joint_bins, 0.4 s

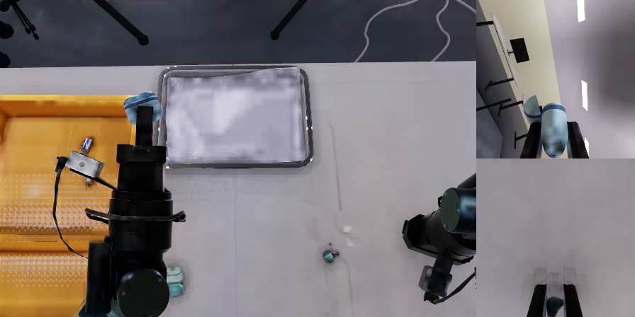R joints -23 -25 -13 -89 -24 91 105, 288 -377 29, 0 -1 -100, 34 94 -1, 16. L joints -18 23 -34 -107 75 -44 79, 424 124 320, 95 -4 32, -32 -16 93, 23. Camera 131 -6 860, 39 -1 -92, -1 -100 0

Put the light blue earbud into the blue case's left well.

127 128 129 133 128 124 127 50 128 128 128 128 128 128 128 0
